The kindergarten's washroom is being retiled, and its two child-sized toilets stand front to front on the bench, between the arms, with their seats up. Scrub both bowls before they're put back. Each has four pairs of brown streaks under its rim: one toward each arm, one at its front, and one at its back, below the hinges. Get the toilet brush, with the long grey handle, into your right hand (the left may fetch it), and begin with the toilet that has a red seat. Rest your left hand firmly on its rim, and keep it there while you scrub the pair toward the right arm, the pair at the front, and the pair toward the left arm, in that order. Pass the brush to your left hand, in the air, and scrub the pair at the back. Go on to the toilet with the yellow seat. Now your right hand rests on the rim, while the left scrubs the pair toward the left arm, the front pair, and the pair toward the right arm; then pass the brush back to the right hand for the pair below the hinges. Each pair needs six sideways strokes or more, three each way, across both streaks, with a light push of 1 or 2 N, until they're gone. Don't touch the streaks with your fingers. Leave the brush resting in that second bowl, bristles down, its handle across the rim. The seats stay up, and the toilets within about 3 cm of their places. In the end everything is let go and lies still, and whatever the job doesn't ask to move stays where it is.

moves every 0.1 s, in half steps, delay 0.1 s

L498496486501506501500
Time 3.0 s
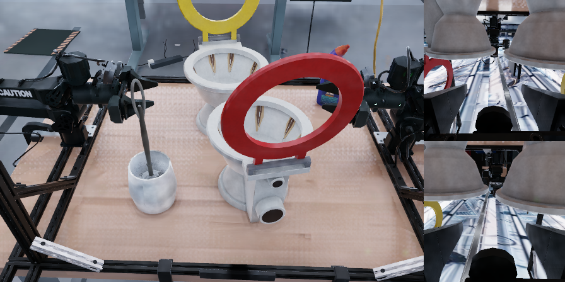C543 R569640435400500506494501400081 L465638438600499497503501600080

L496494471501514504500
L490486444502528506488
L487482423504538510488
L478476397506550513481
L471472386506554516487
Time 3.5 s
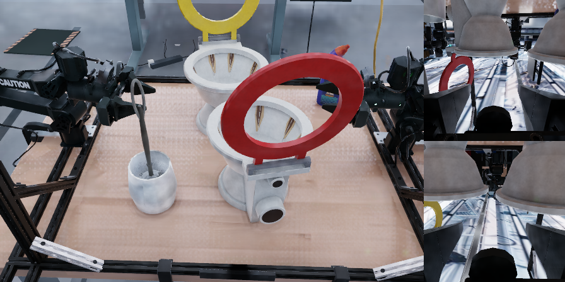C543 R569640435400500506494501400081 L462634423595506471529500596064

L469476393508552515481
L470478409506546513487
L478486436505530509492
L484490458504520504500
L493498480503508503500
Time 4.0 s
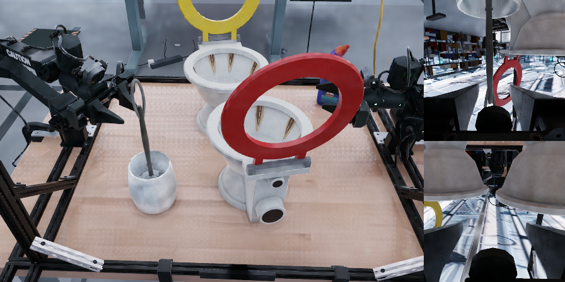C543 R569640435400500506494501400081 L456629403579516441560499580045

L499500496
hold
hold
hold
hold
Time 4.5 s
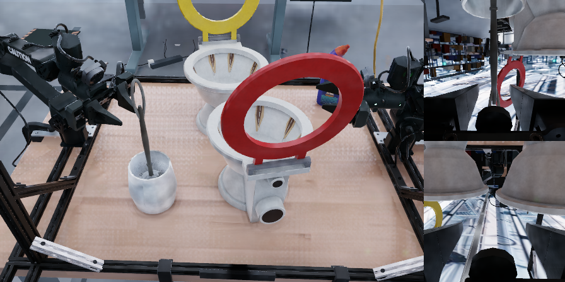C543 R569640435400500506494501400081 L455629402578517440561499580045

L513504488
L527508479
L537510470500502500493
L544510469500500500493
L534510475500500500490
L522506483500500500494
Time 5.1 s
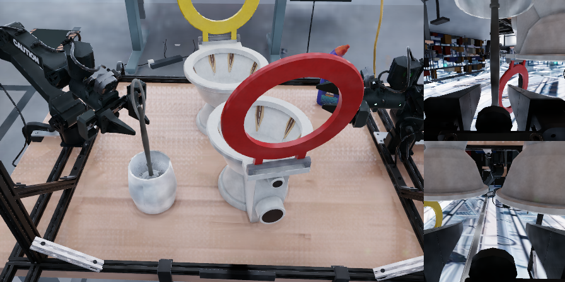C543 R569640435400500506494501400081 L464632395578519440561499579036

L512502492500500500465
L504502499500500500467
L500500500500500500481
L500502500500500500489
L500500500500500500489
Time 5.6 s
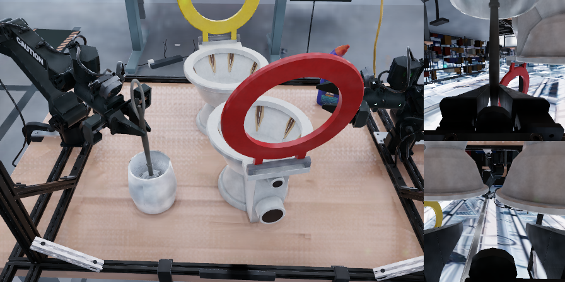C543 R569640435400500506494501400081 L465633394578519440561499579013

L500502500500500500489
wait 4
R496486496500498497500 L500484500
R491474490499496493500 L500468500
R476434479498490489491 L501432499
R461410471498486486491 L501404499
R442388466498484486487 L501380499
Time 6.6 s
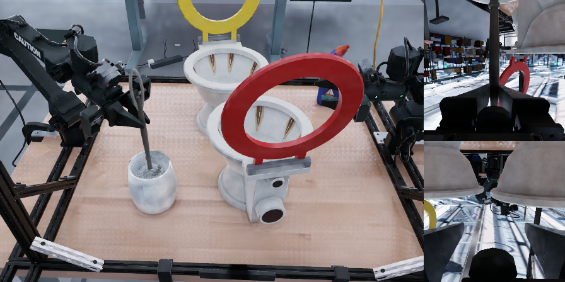C543 R565631431400509500500500400073 L466621394578519440561499579013

R430386461499484484491 L500374500
R422380460501486489488 L508372503499498499490
R419384463500488492492 L517376507500494497490
R417384464500490497488 L543386518500486494490
R416384460500492500492 L564392526498480491490
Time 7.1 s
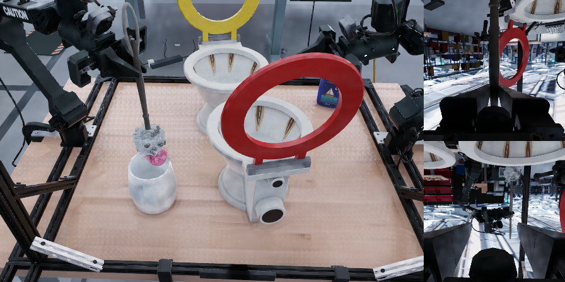C543 R545605421403521488512499401055 L470590395580518443558498582013

R417386461500494503488 L596416535498474494490
R420388464498494504492 L612432539499472499490
R435412472500496506492 L626456543498472504490
R452432476500496506500 L629472540498474507490
R472462487 L625486536501478507490
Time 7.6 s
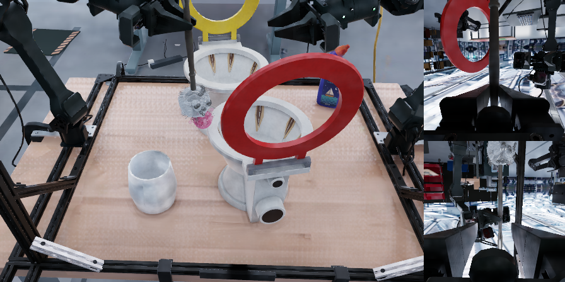C543 R527583413403519483517499401041 L499576405592517464537499593013

R489478497 L617492535500482506490
R497492500 L583494527500488503490
R500494500 L556496520500492500490
R501494499 L524496506
R500492500 L508496503
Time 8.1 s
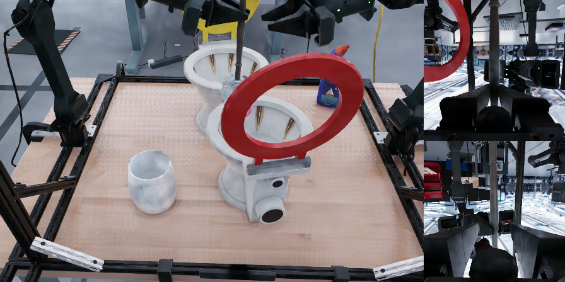C543 R525581412403518483517499401041 L518575411594521474527499596013

R500494500
hold
hold
hold
R490504498
R479508497
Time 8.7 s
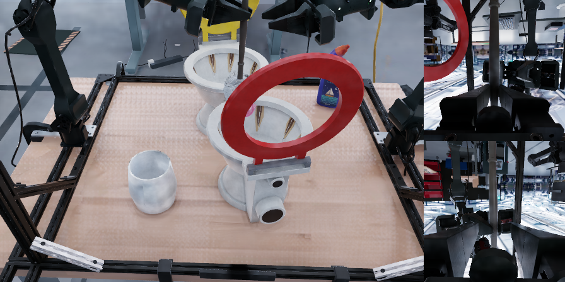C543 R525580412403518483517499402041 L518575411594520474527499596013

R463510495
R454512493
R454512493499500501493
R458506495499502501493
R470502497500502500494
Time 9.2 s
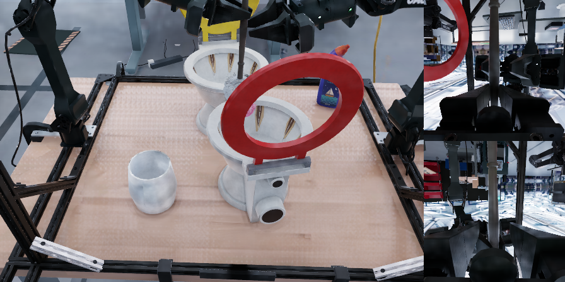C543 R515584411403518483517499401035 L518575411594520474527499596013

R480500499
R490500498501500501466
R497500500501500501467
R500498500500498500480
R500498500499500501488
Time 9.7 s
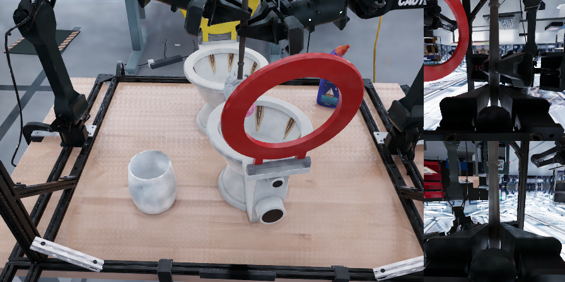C543 R512584410403518484517500401013 L518575411594520473527499596013

R500498500499500501488
R500498500500500500488
hold
hold
hold
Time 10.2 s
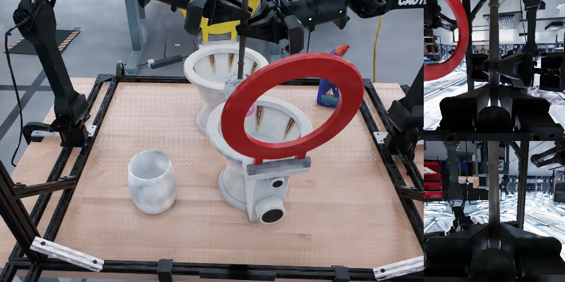C543 R512584410403518484517500401013 L518575411594520473527500596013

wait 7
L500500500500498500521
L500502497500500500521
L500500500500500500517
hold
hold
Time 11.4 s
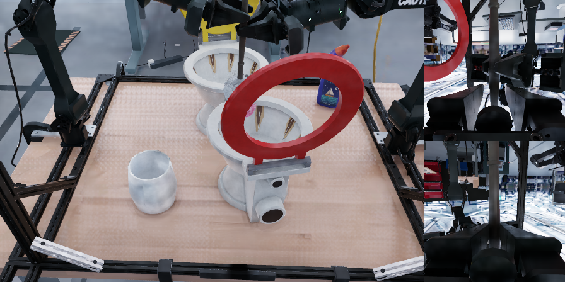C543 R512584410403518483517500401013 L518575411594520474527500596032

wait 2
L487498504
L474496507
R503502500 L455502513500500503507
R506502500 L444510515501500504507
R514516498 L448544511504500510505
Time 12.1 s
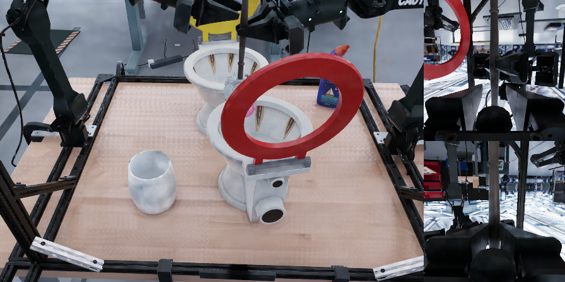C543 R512584410403518483517500401013 L510575413594521474527500596038

R523526498497500500490 L460572509505500517500
R537538494496500498490 L479608503506500524500
R544548493495500497490 L492630500507500529500
R547550493495498497490 L496640498508500530500
R546546494494500500490 L493640498508500530500
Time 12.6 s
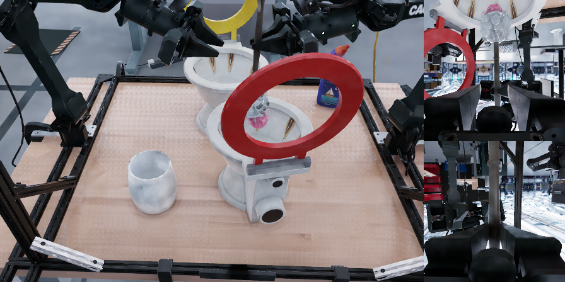C543 R522593409403518482518496402013 L504602414587542475527500596039

R533534495 L493634498507500526500
R523522496497500500490 L493628498507500523500
R511512501 L494612500505500517500
R504504499 L494596500504500513500
L499570501502500506500
